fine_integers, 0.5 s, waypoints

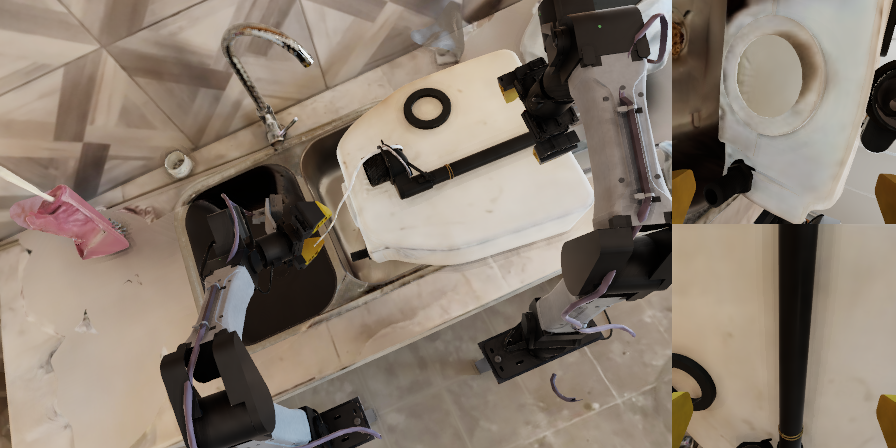R 306 -326 247, 22 4 -98, -98 3 -22, 93. L 343 57 117, 16 -89 -43, 11 -42 90, 94. Camera 0 6 914, 39 2 -92, -37 -91 -18
30604,-32573,24689,-20584,21186,-1863,9303,34305,5706,11706,20062,2127,963,9365

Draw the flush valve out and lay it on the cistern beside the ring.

done
